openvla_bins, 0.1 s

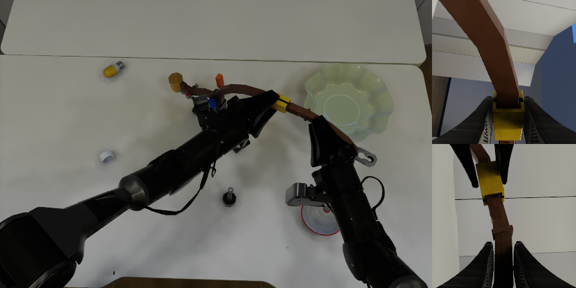R 174 -28 635, -28 -91 32, 3 -34 -94, 14. L 98 -76 667, 81 -57 15, -16 -45 -88, 22. Camera 863, 0 -38 -93

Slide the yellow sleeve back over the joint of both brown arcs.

128 128 128 128 128 128 26 129 129 128 128 128 128 44
